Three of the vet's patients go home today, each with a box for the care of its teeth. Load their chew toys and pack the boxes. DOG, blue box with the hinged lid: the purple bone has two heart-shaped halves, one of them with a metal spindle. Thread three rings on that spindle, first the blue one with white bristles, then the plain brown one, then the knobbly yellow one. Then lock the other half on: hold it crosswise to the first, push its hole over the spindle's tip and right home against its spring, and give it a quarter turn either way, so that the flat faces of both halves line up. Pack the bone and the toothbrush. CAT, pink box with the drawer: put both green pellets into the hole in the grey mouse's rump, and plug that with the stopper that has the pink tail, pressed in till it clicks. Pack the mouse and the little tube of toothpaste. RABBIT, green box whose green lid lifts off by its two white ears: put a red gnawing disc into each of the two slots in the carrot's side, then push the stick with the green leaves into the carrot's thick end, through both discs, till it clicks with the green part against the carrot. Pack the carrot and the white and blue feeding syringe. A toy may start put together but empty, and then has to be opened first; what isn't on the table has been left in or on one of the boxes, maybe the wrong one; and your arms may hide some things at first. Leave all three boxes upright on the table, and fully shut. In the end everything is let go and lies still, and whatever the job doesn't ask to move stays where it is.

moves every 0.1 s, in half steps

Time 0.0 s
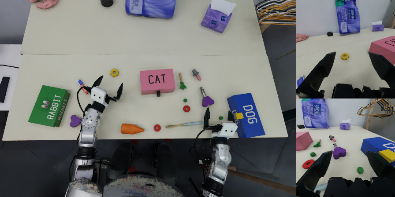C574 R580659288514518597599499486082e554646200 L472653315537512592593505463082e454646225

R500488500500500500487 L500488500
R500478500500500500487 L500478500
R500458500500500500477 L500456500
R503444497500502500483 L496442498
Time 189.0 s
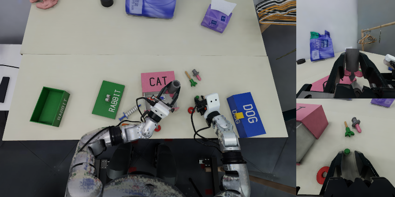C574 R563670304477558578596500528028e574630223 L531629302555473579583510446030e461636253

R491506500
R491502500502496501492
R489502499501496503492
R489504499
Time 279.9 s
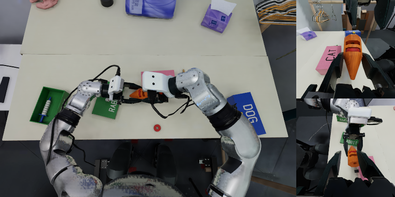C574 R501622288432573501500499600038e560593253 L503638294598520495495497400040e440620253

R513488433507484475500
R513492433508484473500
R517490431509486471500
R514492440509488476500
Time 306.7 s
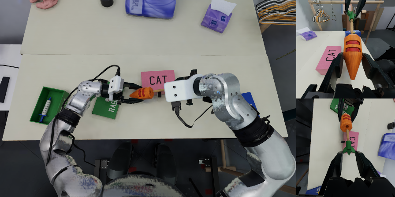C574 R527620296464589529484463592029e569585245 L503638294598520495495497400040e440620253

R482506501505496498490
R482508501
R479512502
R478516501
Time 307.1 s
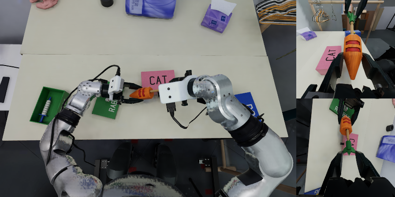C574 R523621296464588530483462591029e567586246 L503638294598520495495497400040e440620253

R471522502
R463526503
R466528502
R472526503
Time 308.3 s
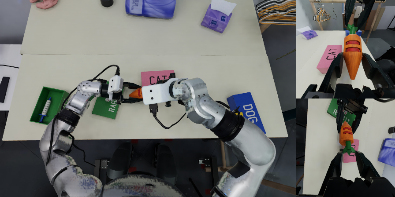C574 R514628296466589531484462591029e562588251 L502638295598521496497497400040e439620253

R485514500 L503496497
R487512499 L506494496
R488510497 L506494496
R488510497 L506494496
R488510497 L506494496
R488508497 L506494496
R488508497 L506494496
R490508498 L506494496
R490510498 L506494496
R488510497 L506494496
R488508497 L506494496
R490508498 L506494496
R490508498 L506494496
R494506499 L503496497501502498490
R498502499500498500490 L500500500500500500490
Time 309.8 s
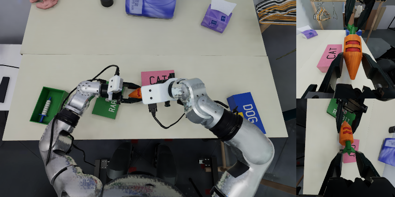C574 R513628297466589531484462591029e562588251 L502639295598522496497496400040e439620252

R503498499
R505496498
R504496500
hold
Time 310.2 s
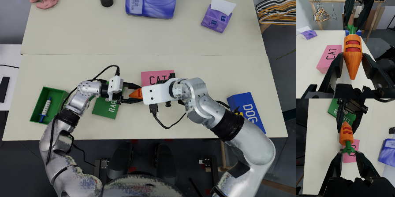C574 R514628296465589530483462591029e562588251 L502638294598521495496497400040e439620253

hold
hold
hold
R502500501500502500514
R502500501500502500514
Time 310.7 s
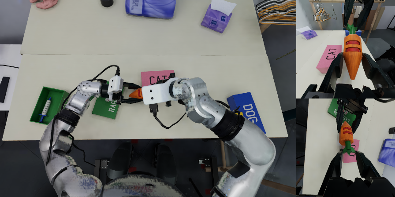C574 R514627297465588531483461591036e562587250 L502638294598521495496497400040e439620253

R507492499500502500512
R512488492
R519476487 L484500501497494503490
R521466483 L468500498493488506490
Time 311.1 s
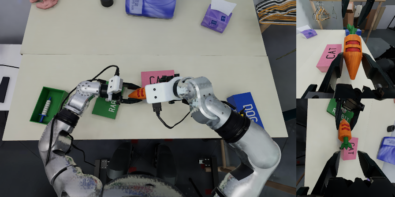C574 R517624296466588532485461591042e564586249 L500639294597523496497495400040e438619251

R530472483497508505500 L443498494490478508490
R535484481498516510500 L428496493487472509490
R525496483498514510500 L445494495490478507490
R530506483497518512500 L450490494489478504490
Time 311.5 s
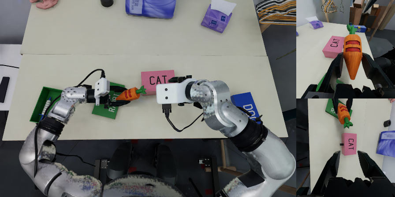C574 R523620294465587536494460591042e569584244 L489639293595529508512488401040e431614245

R539512483498526514500 L436492495488474508490
R535510485496524514500 L443496496490476508490
R532510484496524514500 L444492498490476507490
R540510485497528516500 L434494496488472508490
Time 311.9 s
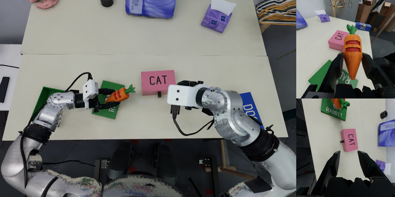C574 R530621293465584542513460591042e574586239 L479639291591536519527482406040e427608239

R535512485499524513500 L439496498490476508490
R534510485498524514500 L442492497490476507490
R540510485497528516500 L432492500491472509490
R535510485498524514500 L438494500491476509490
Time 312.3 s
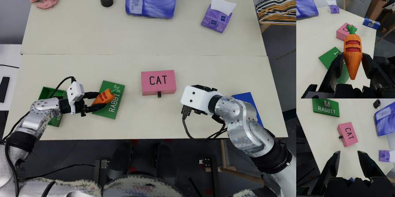C574 R538622291466581548533462587042e579588233 L467640290584545530543476413040e425598233

R533510486498524514500 L442490502493476506490
R540512485497528516500 L431492501491472509490
R535510485496524514500 L436496501491476509490
R523508489498516510500 L436490506494474508490
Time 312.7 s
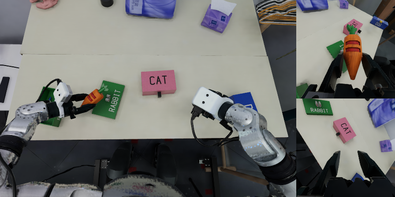C574 R545623289468578554549465580042e582589227 L458639289578550537555474421040e426589232

R518508489498514510500 L422496502491470511490
R518510490498512508500 L428502498490474513490
R505508494497506505500 L428502500491472509490
R495506496 L417506495486470511490
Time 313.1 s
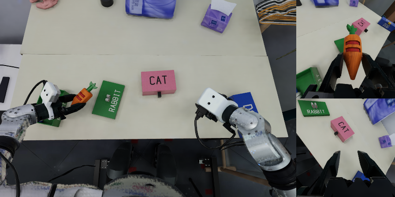C574 R548623289469577556555467576042e582589224 L448638289570556545567472431040e429583233

R497506497 L424508494487474514490
R497506497 L420516492486472516490
R497506497 L413524488484470517490
R497506497 L416522490486474516490e492512490
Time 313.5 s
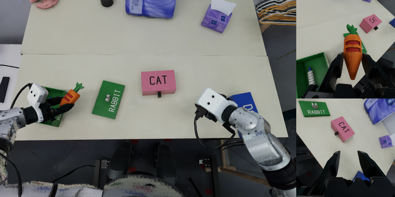C574 R548623288468577556555467577042e582589224 L437640288560563550578471444040e430581233

R499506497 L414526491486472516490e486518487
R499504497 L408536484483472518490
L410542476477472520490
L420530483483476518490
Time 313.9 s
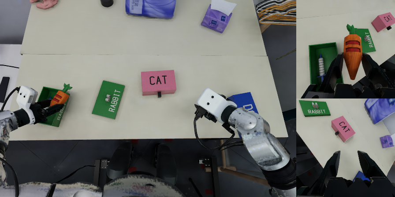C574 R548624288468577555555468577042e582589224 L426644287549569553586471458040e428585232

L427524486485478517490
L431520488488480516490
L441514488491484516490
L450510490492488512490
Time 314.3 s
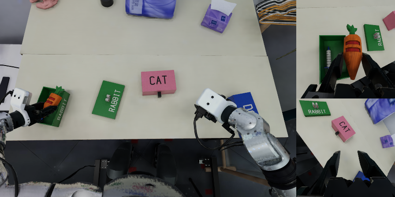C574 R548624288468577555555468577042e582589224 L418648286541574553591473468040e426588232

L455508493492490512490
L458506492492490512490
L460506491494490513490
L463506490495492511490
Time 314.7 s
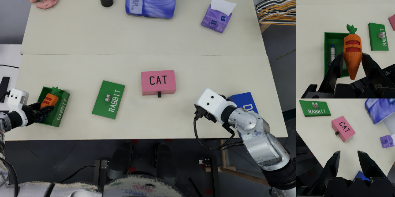C574 R548624288468577555555468577042e582589224 L415649286537576553593474472040e426590232

L465506490496492509490
L463506490493492510490
L467502491493492510490
L471500491496494509490
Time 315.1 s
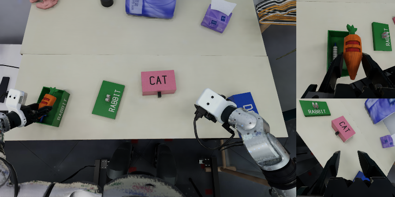C574 R548624288468577555555468577042e582589224 L413650286535577553594475475040e425592232

L476500491496496509490
L477500492497496507490
L477500492497496507490
L480500491497496507490
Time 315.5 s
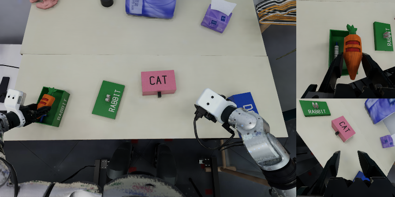C574 R548624288468577555555468577042e582589224 L411650285533578553594476477040e425592232

L485500493497498505490
L491500496
L492498498
hold
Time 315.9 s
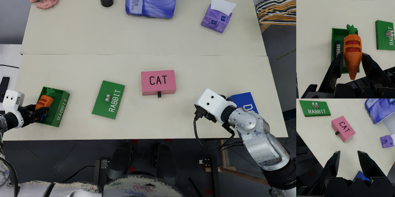C574 R548624288468577555555468577042e582589224 L410650285531579552595477478040e425592232

hold
hold
hold
L500508500499500502490
L498518499497498505490
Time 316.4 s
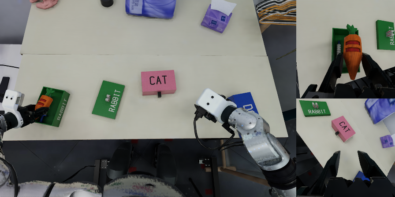C574 R548624288468577555555468577042e582589224 L409651285530580552595478478040e425592232

L498536499497498505490
L503546499
L501544498
L495532497
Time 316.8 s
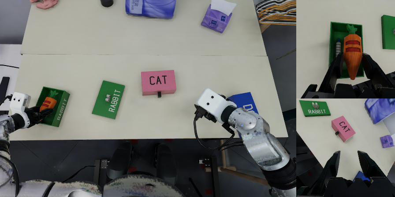C574 R548624288468577555555468577042e582589224 L410658285530580552595479479040e425596232

L495528497
L498524499
L497520501
L498518499
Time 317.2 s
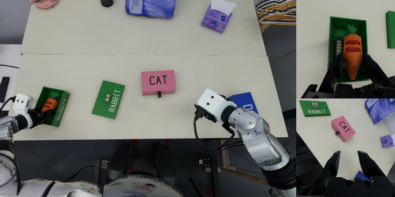C574 R548624288468577555555468577042e582589224 L410661285529580552595479479040e424599232

L498516499
L499516497
L500516500
L500512500
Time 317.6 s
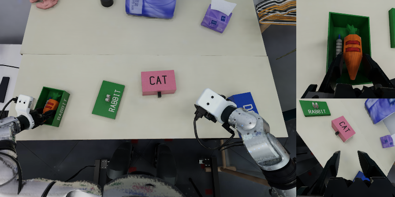C574 R548624288468577555555468577042e582589224 L409664285529580552595479479040e424601232

L500508500
L499504497
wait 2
L501504498
hold
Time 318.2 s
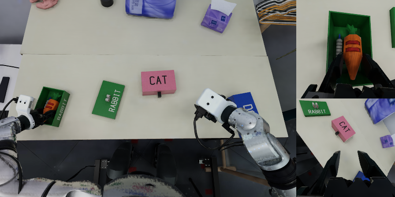C574 R548624288468577555555468577042e582589224 L409664285529581552596480479040e424602233

hold
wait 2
L500500500499500502514
L500500500499500502508
L503486499498500499506
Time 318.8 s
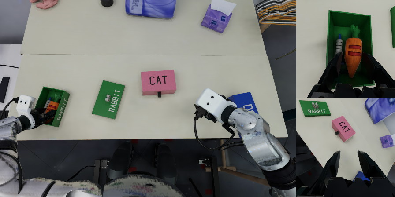C574 R548624288468577555555468577042e582589224 L409664285528581552596480479048e424601232

L501472498
L503450499
L506432501
L524432509501500498500
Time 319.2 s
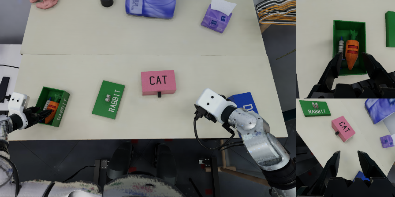C574 R548624288468577555555468577042e582589224 L408655284526582550596482478048e425594232

L543444517
L566468528502500501495
L575488532501500503495
L580498532499500502500
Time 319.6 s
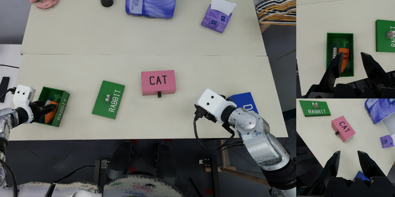C574 R548624288468577555555468577042e582589224 L418650288524583550596485478044e427586232

L581498535501500503500
L580494537502500505500
L581496535500502504500
L583496536500502504495
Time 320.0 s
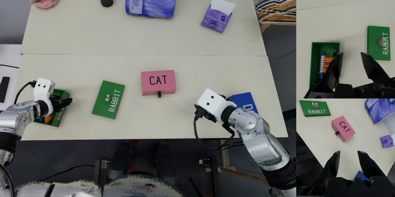C574 R548624288468577555555468577042e582589224 L431650295523583551597487478043e427589233

L579492534500502509495
L572492531499502511500
L572500520501504512500
L575510510504504511500
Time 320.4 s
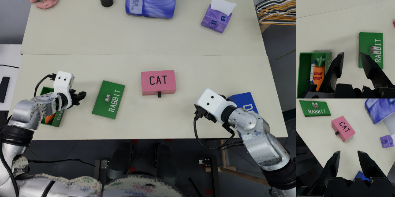C574 R548624288468577555555468577042e582589224 L443651300517584551597493478039e426599237

L573510503508502506500
L579508501513504501500
L572508498513504500500e503550503
L564510494512504497500e505554503
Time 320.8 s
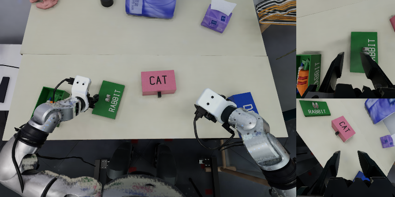C574 R548624288468577555555468577042e582589224 L455655299516583554597497477039e426606239

L547502498512504499500
L536492503513502501500
L534494502512502499500
L533498500510504498500
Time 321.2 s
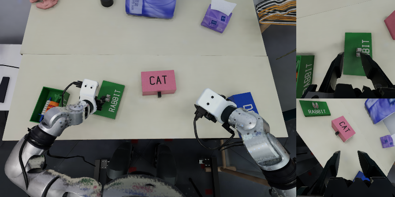C574 R548624288468577555555468577042e582589224 L460656298515580558597498477039e427611239

L529500498507504499500
L529500498507504499500e508532502
L525498498507504499500e511532501
L522494499507504499500
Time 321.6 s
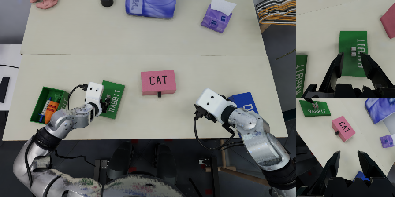C574 R548624288468577555555468577042e582589224 L464659297517580558597497476039e428616239

L516490503508502502500
L517492501506502501500
L513492501504504500500
L512492503
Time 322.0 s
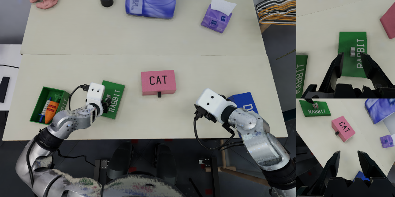C574 R548624288468577555555468577042e582589224 L464659297515579560597499477039e429617239

L512490503505504498500
L510490502
L510490502
L507492503
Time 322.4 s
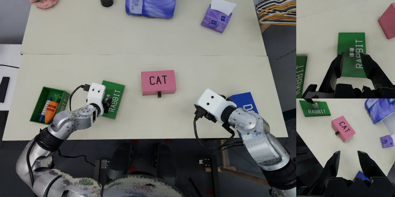C574 R548624288468577555555468577042e582589224 L465658297516578560597499476039e429617239

L504496502
hold
hold
hold
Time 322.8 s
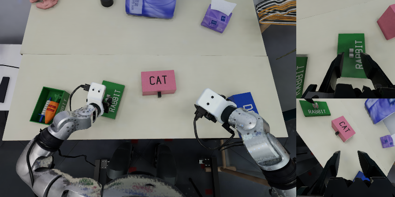C574 R548624288468577555555468577042e582589224 L466657298517577561597499475039e429617239

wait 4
L500500500498500499506
L500500500498500499506
hold
Le504508502
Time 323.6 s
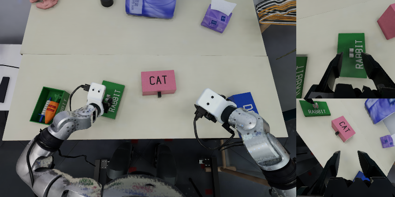C574 R548624288468577555555468577042e582589224 L466658297517578561597498475044e429617239

Le504508502
hold
hold
hold
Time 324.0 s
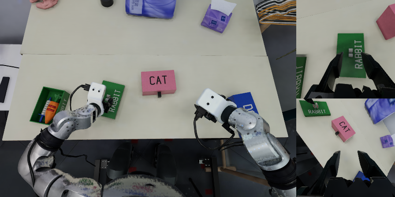C574 R548624288468577555555468577042e582589224 L466657297517578560597498475044e429618239

hold
L499508502
L500516504
L501526507
L502532505
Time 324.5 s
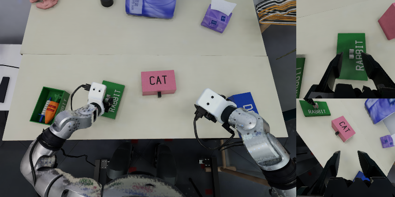C574 R548624288468577555555468577042e582589224 L466660299517577561597498476044e430620239

L500530504
L500524504
L500522500
L502522501
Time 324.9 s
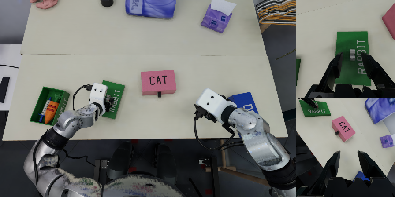C574 R548624288468577555555468577042e582589224 L466663300517577561597498476044e431621239

L502520501
L502518501
L502514501
L503514499
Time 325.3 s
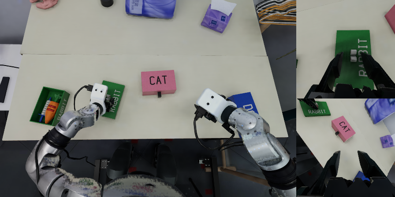C574 R548624288468577555555468577042e582589224 L466666300516578561597498476044e431622239

L503510499
L503508497
L503506497500500500489
L504506495500500500489
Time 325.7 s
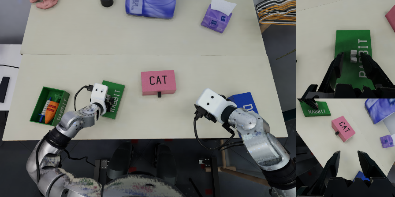C574 R548624288468577555555468577042e582589224 L466666300516577561597498476038e432623239

L504504495500500500494
L504504495
L505502498
hold
